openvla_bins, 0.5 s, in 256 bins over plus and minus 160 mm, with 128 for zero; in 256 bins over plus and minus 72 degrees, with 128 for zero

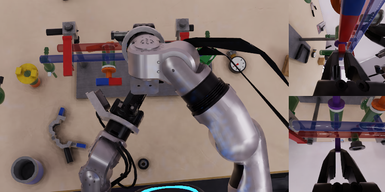R -2 -121 731, -2 -40 92, -100 3 -1, 11. L 3 -31 784, 47 -85 22, 0 -26 -97, 11. Camera 927, 0 -28 -96

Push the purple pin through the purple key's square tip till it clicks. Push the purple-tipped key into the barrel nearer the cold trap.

129 128 129 128 128 128 0 128 128 128 128 128 128 0
